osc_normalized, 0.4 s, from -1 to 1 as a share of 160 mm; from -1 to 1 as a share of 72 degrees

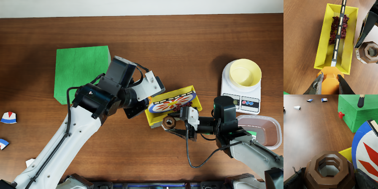R 220 -47 116, 16 94 -31, 99 -17 -1, 47. L 274 36 221, 27 -51 -81, -90 -43 -2, 18. Camera 28 40 906, 35 1 -94, -1 -100 -1

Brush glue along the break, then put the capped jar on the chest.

[0.000, 0.000, 0.000, 0.000, 0.000, 0.000, 0.23, -0.003, -0.036, -0.003, 0.000, 0.002, -0.010, 0.91]
